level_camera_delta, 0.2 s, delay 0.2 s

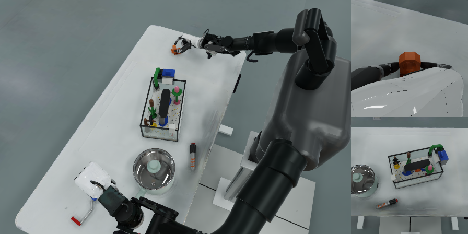R -2 966 1003, -89 44 -11, -12 0 99, 31, tips -30 98 192, -31 163 205, -32 117 142, -51 122 141, -69 129 139. L -241 800 259, -9 90 42, -76 -34 56, 26, tips 12 100 199, 12 157 209, 20 115 147, 38 118 146, 56 125 146. Camera 1002, 0 86 51, 100 0 0

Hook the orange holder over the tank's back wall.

R499499500500500500469 L500500500500500500507t500500500i500499500l500500500
